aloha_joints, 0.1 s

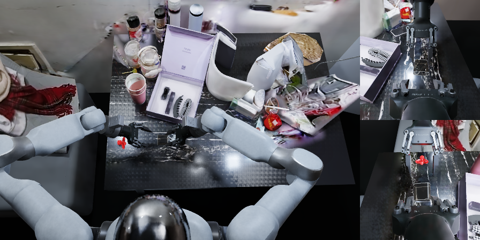R joints -9 48 -53 95 31 -27 -43, 420 4 78, -1 64 -77, 100 1 0, 44. L joints -16 -35 89 -95 -52 4 36, 421 71 92, 0 -70 -71, -100 0 0, 63. Camera 3 -36 1371, 37 -2 -93, 0 -100 2
[-0.279, -0.610, 1.547, -1.658, -0.912, 0.066, 0.632, 0.62, -0.162, 0.830, -0.922, 1.651, 0.540, -0.466, -0.757, 0.43]

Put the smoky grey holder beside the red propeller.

[-0.243, -0.625, 1.502, -1.664, -0.907, 0.096, 0.620, 0.63, -0.165, 0.837, -0.920, 1.656, 0.543, -0.475, -0.748, 0.01]
